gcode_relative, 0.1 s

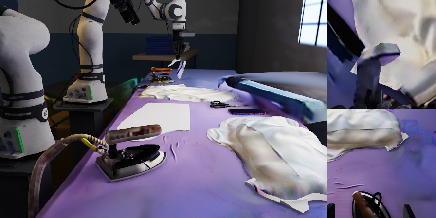R 352 -366 396, 48 -2 -87, 2 -100 3, 89. L 415 764 196, -1 -1 -100, -71 -71 1, 10. Camera 491 -1085 390, -9 96 -28, 100 9 0

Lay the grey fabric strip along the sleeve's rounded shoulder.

T2 G91 G1 X-2.1 Y-7.7 Z0.3 A-0.1 B-0.3 C-0.7 S0.5
